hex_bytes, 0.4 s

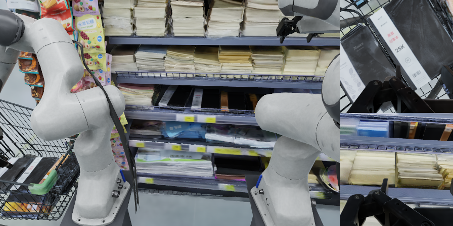R 431 312 845, 6 86 51, -100 2 9, 88. L -756 768 731, 23 94 24, 73 -1 -68, 60. Camera 732, -3 58 81, 100 5 0

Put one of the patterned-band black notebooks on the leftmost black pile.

80080080080080080000056F79B8EB7BC6B95E94FA
